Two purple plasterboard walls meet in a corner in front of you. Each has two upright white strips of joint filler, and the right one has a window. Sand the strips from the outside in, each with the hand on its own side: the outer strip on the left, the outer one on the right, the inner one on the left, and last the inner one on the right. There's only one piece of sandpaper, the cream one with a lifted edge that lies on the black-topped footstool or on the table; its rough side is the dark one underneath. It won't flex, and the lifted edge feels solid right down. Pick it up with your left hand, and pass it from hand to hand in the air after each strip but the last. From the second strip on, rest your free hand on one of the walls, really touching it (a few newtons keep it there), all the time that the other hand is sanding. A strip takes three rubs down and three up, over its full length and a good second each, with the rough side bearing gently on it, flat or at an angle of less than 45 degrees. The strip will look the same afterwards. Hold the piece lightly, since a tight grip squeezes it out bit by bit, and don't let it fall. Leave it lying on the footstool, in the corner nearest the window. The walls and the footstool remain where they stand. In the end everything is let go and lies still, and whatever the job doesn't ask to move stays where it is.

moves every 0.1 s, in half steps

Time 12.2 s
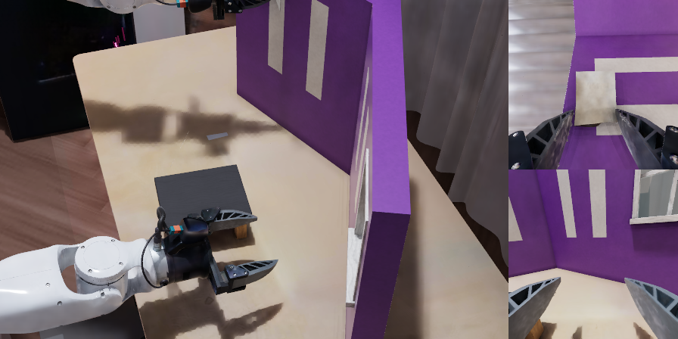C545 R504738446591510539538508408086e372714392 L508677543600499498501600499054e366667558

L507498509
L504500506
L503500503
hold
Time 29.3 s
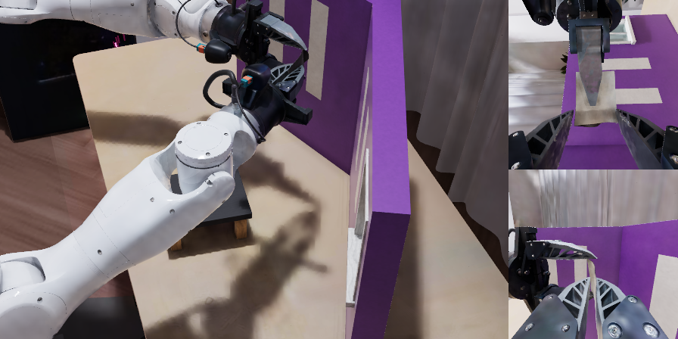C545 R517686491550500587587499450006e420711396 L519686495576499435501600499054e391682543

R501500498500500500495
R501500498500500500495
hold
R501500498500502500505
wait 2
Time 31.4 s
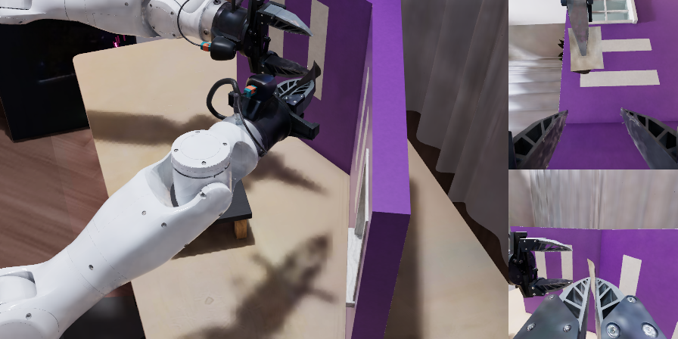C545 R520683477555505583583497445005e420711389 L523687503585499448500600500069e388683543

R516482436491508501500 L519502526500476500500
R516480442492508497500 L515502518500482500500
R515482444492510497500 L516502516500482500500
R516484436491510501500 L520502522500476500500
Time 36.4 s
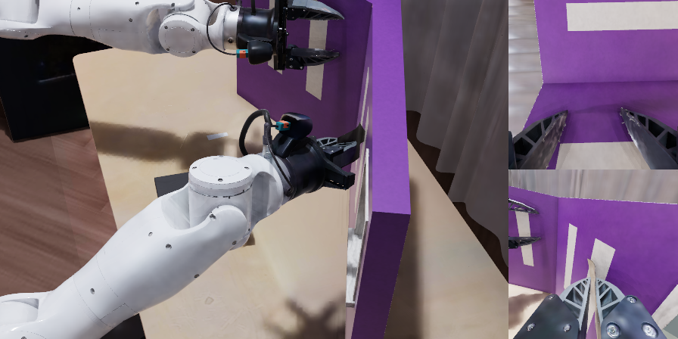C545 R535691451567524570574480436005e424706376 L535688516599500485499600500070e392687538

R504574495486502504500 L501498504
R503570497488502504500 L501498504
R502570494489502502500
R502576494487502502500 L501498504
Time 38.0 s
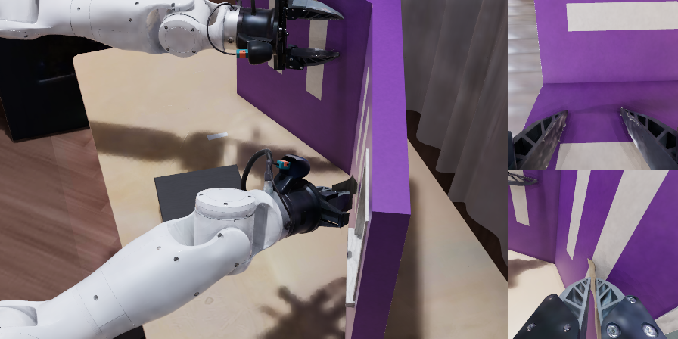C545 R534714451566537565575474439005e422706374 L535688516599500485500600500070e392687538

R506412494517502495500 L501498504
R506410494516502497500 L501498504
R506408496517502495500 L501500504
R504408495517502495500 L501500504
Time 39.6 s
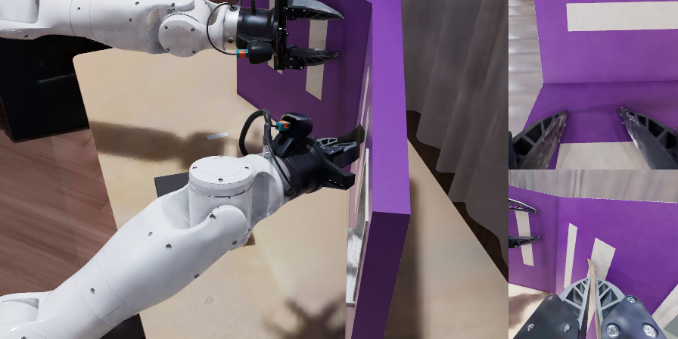C545 R535690451567524570574481435005e425706376 L535688516599500485500600500070e392687538

R502572494487502502500 L501498504
R502572494488502504500 L501498504
R504570495488502504500 L501500504
R503574497487502502500 L501500504
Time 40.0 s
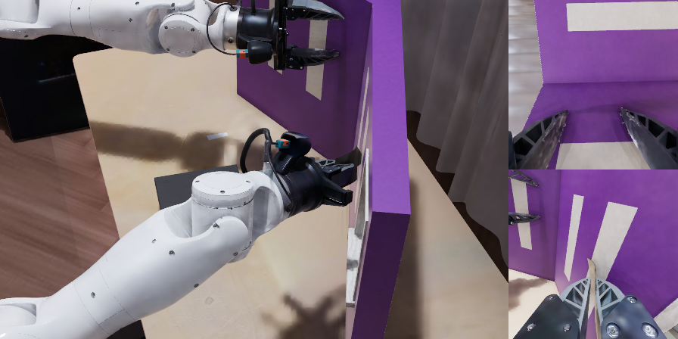C545 R535703451567530568574475438005e423706375 L535688516599500485500600500070e392687538

R502572494488504504500 L501498504
R502572494488504504500 L501498504
R503574497486502504500 L501500504
R502568494488502504500 L501500504
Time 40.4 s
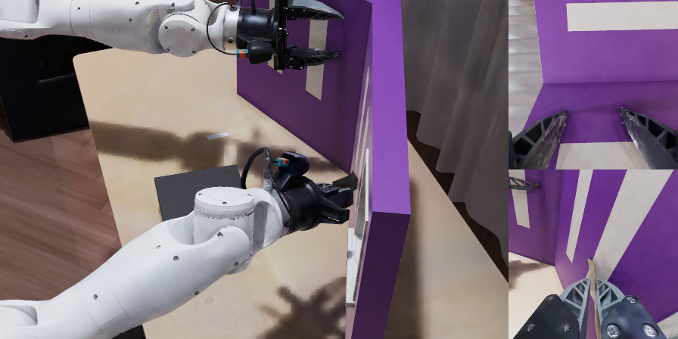C545 R535716452567537565574471440005e422707375 L535688516599500485500600500070e392687538

R503566492489502502500 L501498504
R502574494487502502500 L501498504
R503558492489504502500 L501500504
R503500492499504502500 L501500504
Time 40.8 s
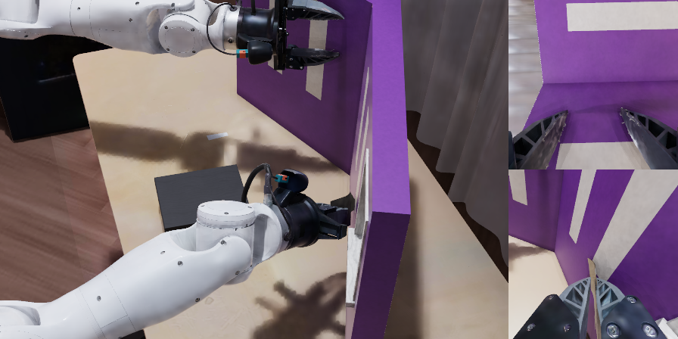C545 R535726451567541562574468442005e421707375 L535688516599500485500600500070e392687538

R505454493508502501500 L501498504
R504428495513500498500 L501498504
R506420494516502497500 L501500504
R506416494517502495500 L501500504
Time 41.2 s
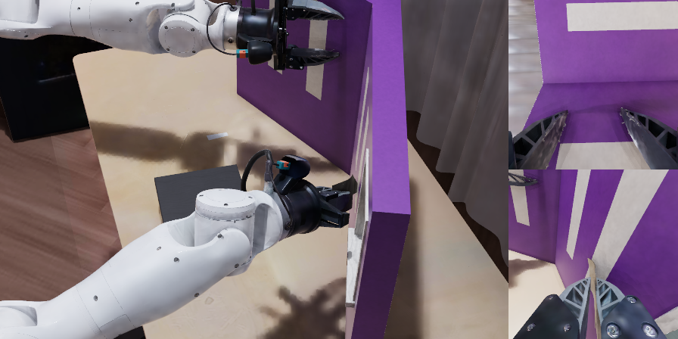C545 R534714451566537565575474439005e422706374 L535688516599500485500600500070e392687538

R505412493517502495500 L501498504
R504408495516502497500 L501498504
R506408496516502497500 L501500504
R506410496517502495500 L501500504
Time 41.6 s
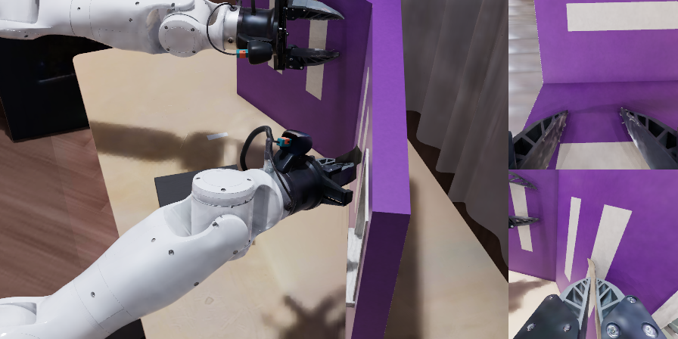C545 R534700451567530568574479436005e423706375 L535688516599500485500600500070e392687538

R504410495517502495500 L501498504
R504412495517502495500 L501498504
R504414495517502495500 L501500504
R504422495514502496500 L501500504
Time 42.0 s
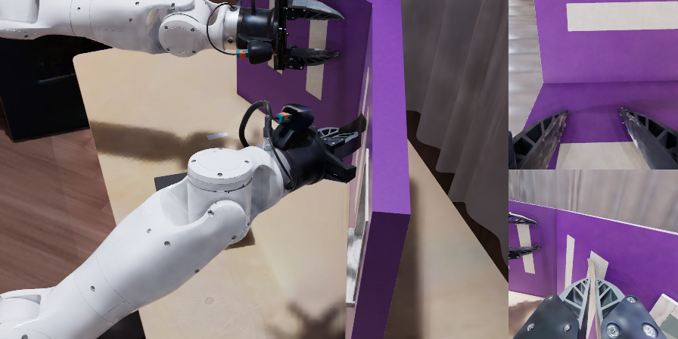C545 R535683450568521571574485434005e426705377 L535688516599500485500600500070e392687538

R504424495514500496500 L501498504
R503482497503500497500 L501498504
R503538497492502499500 L501500504
R501548496490502503500 L501500504
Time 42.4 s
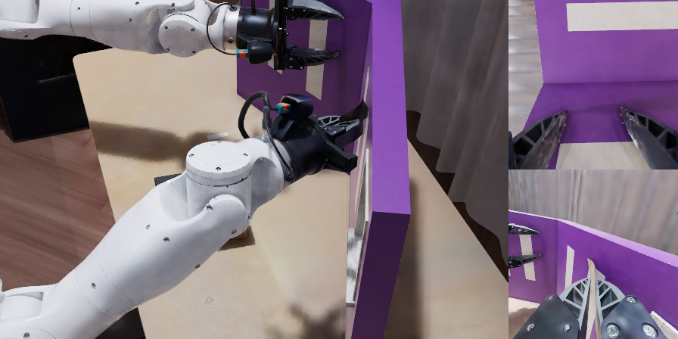C545 R534681451567519571574484434005e426705377 L535688516599500485500600500070e392687538

R502558494490502503500 L501498504
R503566497487502502500 L501498504
R503566497488502504500 L501500504
R504564495489502502500 L501500504
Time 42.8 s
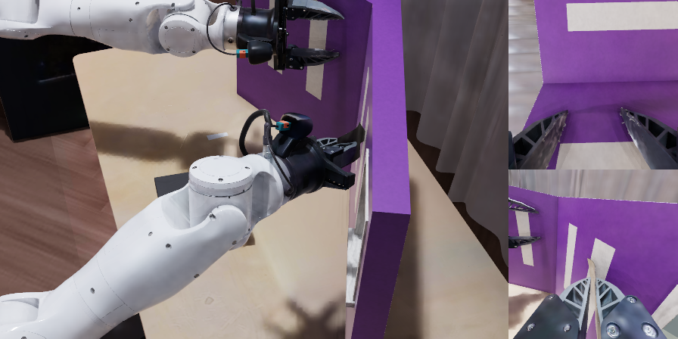C545 R535691451567524570574480436005e424706376 L535688516599500485500600500070e392687538

R502572494487502502500 L501498504
R502574494488504504500 L501498504
R502572494488502504500 L501500504
R503574497486502504500 L501498504
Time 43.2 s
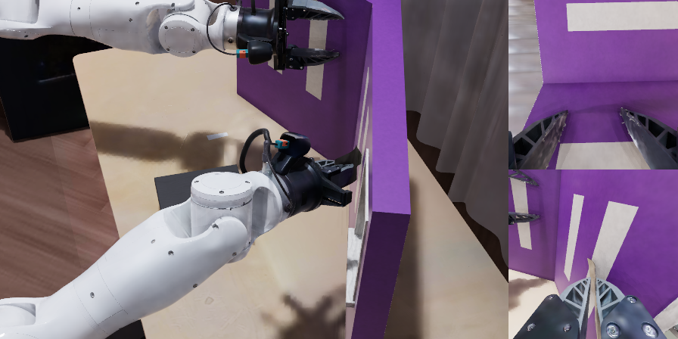C545 R535703451567530568574475437005e423706375 L535688516599500485500600500070e392687538

R502570494488502504500 L501498504
R502570494488502504500 L501498504
R502576494486502504500 L501500504
R502564494489502502500 L501500504
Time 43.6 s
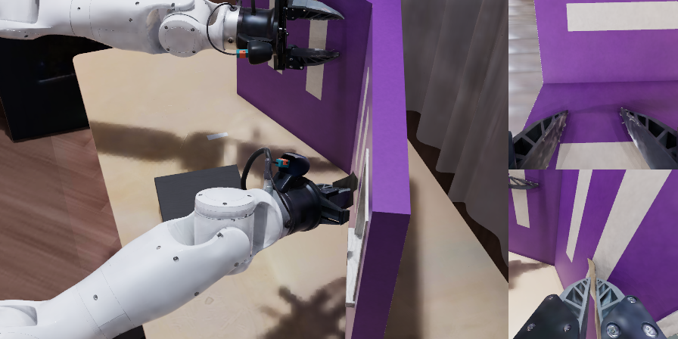C545 R535716451567537565574471440005e422707375 L535688516599500485500600500070e392687538

R502564494489502502500 L501498504
R501572496487502502500 L501498504
R502556494489504502500 L501500504
R503500492501504503500 L501500504
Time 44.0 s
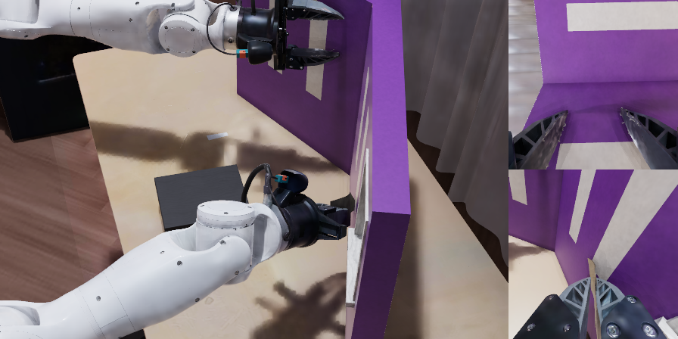C545 R535726451567542562574468441005e421707375 L535688516599500485500600500070e392687538

R504454495510502501500 L501498504
R506428496513500498500 L501498504
R506418496514500496500 L501500504
R505414493515502495500 L501500504
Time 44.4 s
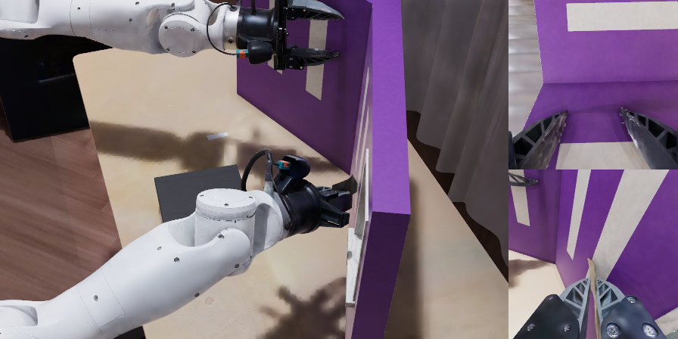C545 R534714451566537565575474439005e422706375 L535688516599500485500600500070e392687538

R505412493515502495500 L501498504
R505412493516502497500 L501498504
R506410496516502497500 L501500504
R506410496517502495500 L501500504
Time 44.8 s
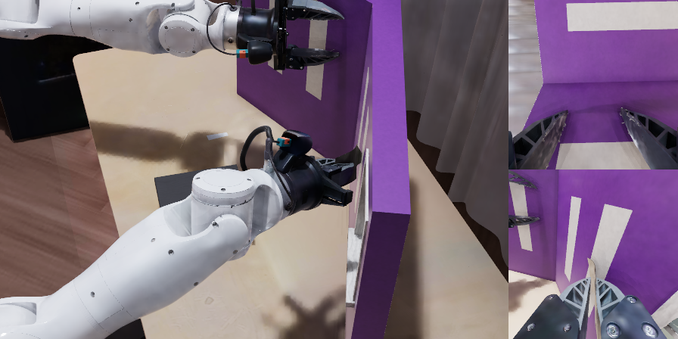C545 R534698451567529568574479436005e424706375 L535688516599500485500600500070e392687538

R504410495517502495500 L501498504
R505414493517502495500 L501498504
R504416495517502495500 L501500504
R504420495514502496500 L501500504
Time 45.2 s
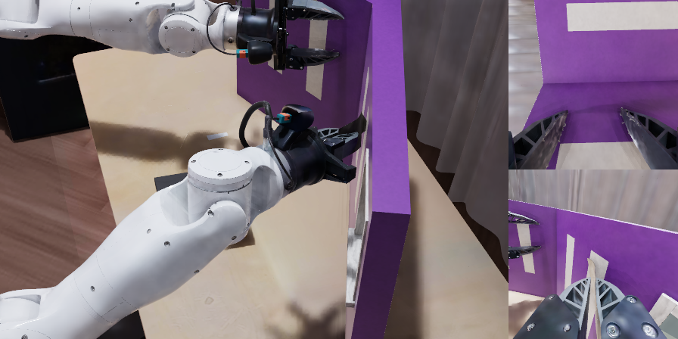C545 R535683450568521571574485434005e426705377 L535688516599500485500600499070e392687538

R504422495514500496500 L501498504
R504450495510500497500 L501498504
R504480495 L501500504
R503494497 L501500504
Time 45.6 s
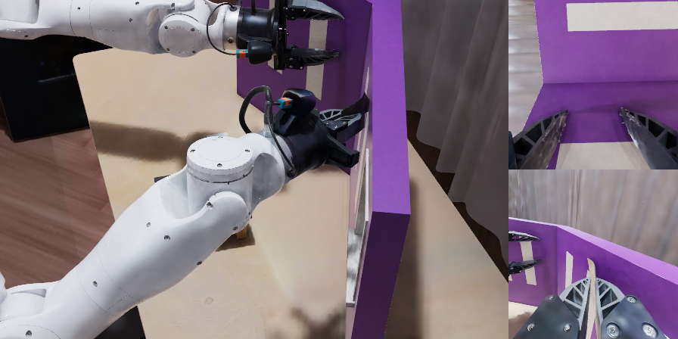C545 R535676450567517572574487434005e428705378 L535688516599500485500600499070e392687538

R501494496 L501498504
R501494496 L501498504
R503496497 L501500504
L501500504
L501498504
R482498504504498499500 L501498504
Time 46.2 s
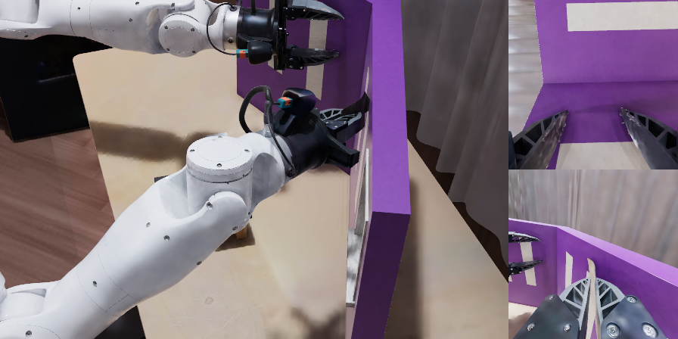C545 R535675450567516572574487434005e428705378 L535688516599500485500600499070e392687538

R461500508508494501500 L501500504
R456510535508490501500 L489498494503506499500
R463518557508488501500 L478498484501512498500
R469520557506490502500 L477502481500512500500
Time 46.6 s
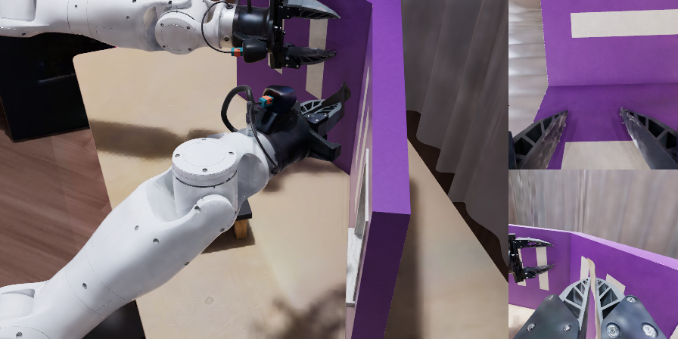C545 R528675455564511576577491437005e423708380 L533687515598499482501600500070e391686539

R475522559506490502500 L472504471499520502500
R476522568508490501500 L463500462502528501500
R479524560506490502500 L466502471502522501500
R479524560506490502500 L468504470499524502500
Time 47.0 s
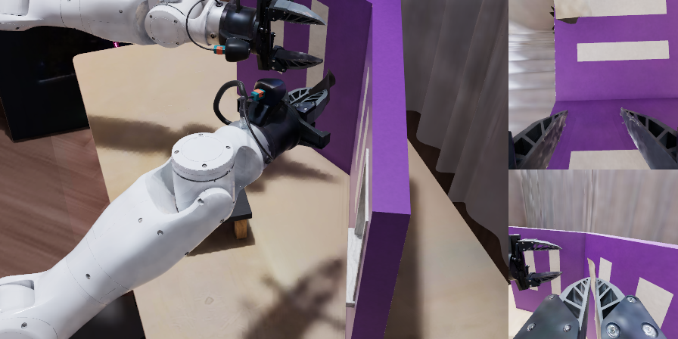C545 R524679468559507581581494441005e422710386 L527687508594500465500600500070e387685542

R477524566506490502500 L468504465499528502500
R478522562506490502500 L474502476502522501500
R481518555506492502500 L478502479502520501500
R482518551506492502500 L476504479500520500500
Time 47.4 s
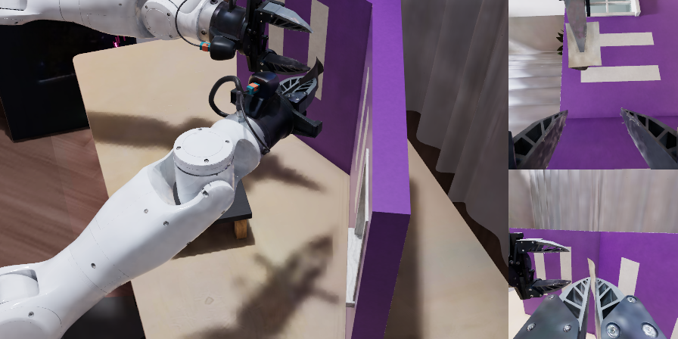C545 R520682479554503584584497446005e421711391 L521686503587499450500600500070e386683544

R484516547504492501500 L480504485500518500500
R487514538504494501500 L484506486501514503500
R488510528 L488502492501510503500
R490510524502496501500 L489504490502508501500
